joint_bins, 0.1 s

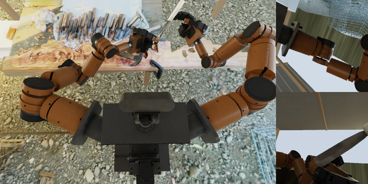R joints -9 46 118 97 -36 -90 93, 573 -253 279, -8 81 58, -72 -45 53, 71, tips -96 -70 153, -118 -142 154, -94 -162 152, -37 -90 43, -19 -109 35. L joints -130 -90 -74 94 -19 -63 80, 451 -99 231, -48 -83 28, 24 -44 -87, 0, tips -98 88 133, -85 95 130, -43 76 98, -37 90 43, -18 109 36. Camera -152 24 1037, 32 0 -95, -1 -100 -1

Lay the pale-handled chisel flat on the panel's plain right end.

123 135 139 129 139 128 136 119 128 128 128 128 128 128 128 128 128 128 128 128 128 128 128 128 128 128 128 128 128 128 0 128 128 128 128 128 128 128 128 128 128 128 128 128 128 128
